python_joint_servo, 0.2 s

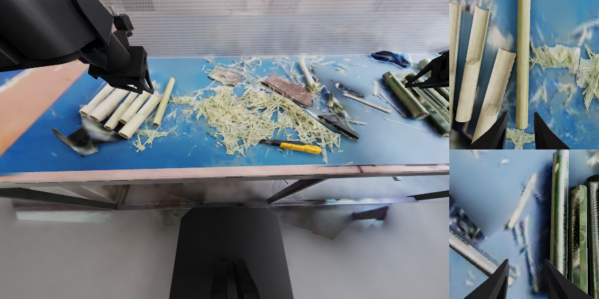R joints -63 78 58 -84 -83 -11 67, 577 -553 74, 48 -6 -88, -12 -99 0, 37. L joints 99 -53 -95 125 99 72 -66, 527 240 97, 35 -1 -94, -1 -100 0, 28. Torso joints 140. Base. Camera 219 26 305, 50 0 -86, 0 -100 -1
right.servo_j([-1.105, 1.357, 1.010, -1.458, -1.443, -0.187, 1.166])
right.gripper.move(0.037)
left.servo_j([1.731, -0.917, -1.650, 2.177, 1.736, 1.249, -1.157])
left.gripper.move(0.028)
torso.move(0.140)
base.move(0.000, 0.000, 0.000)

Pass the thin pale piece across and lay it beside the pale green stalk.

right.servo_j([-1.105, 1.311, 1.010, -1.504, -1.423, -0.234, 1.176])
right.gripper.move(0.038)
